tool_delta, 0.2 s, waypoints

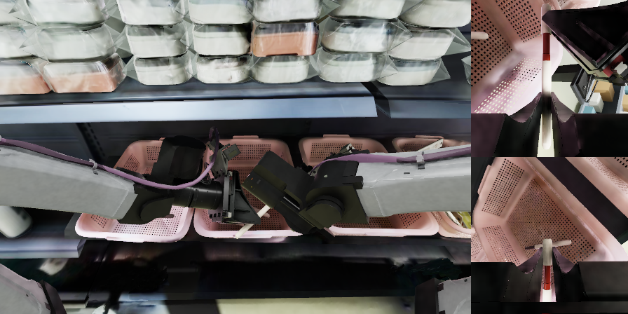R 105 414 352, 19 55 81, 60 59 -54, 11. L 34 423 294, 88 43 20, 47 -75 -47, 10. Camera 532, -1 65 76, 100 1 0

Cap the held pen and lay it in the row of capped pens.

R497498497500499501489 L503499503500500500490
